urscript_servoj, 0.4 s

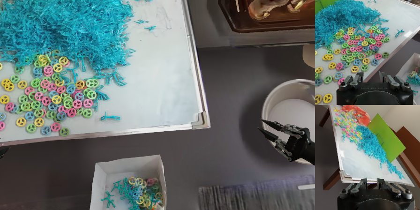R joints -115 32 70 120 15 18 -30, 394 -273 176, 68 64 -37, 67 -33 66, 23. L joints 147 -11 -108 -100 -50 20 46, 430 432 135, 49 -43 -76, -71 -70 -7, 38. Camera 134 39 1158, 33 -4 -94, -11 -99 0
servoj([-2.0126, 0.5531, 1.2235, 2.0953, 0.2565, 0.3170, -0.5286]) # right
rq_move(199) # right
servoj([2.5686, -0.1878, -1.8777, -1.7443, -0.8696, 0.3472, 0.8047]) # left
rq_move(162) # left

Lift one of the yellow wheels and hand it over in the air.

servoj([-1.9362, 0.4666, 1.0979, 2.0557, 0.1611, 0.3902, -0.4372]) # right
rq_move(200) # right
servoj([2.5783, -0.1054, -1.8757, -1.6668, -0.8344, 0.3295, 0.8545]) # left
rq_move(165) # left
